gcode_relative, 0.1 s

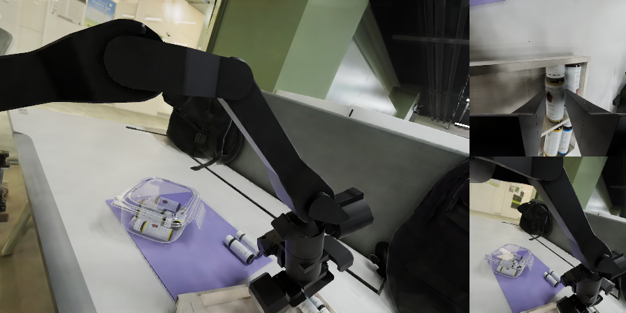R 549 -259 26, 49 -15 -86, 82 -25 51, 21. Camera 129 -321 318, 77 60 -23, 64 -69 34

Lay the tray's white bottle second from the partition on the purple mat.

G91 G1 X-3.3 Y0.6 Z11.3 A0.0 B0.2 C0.1 S16.1
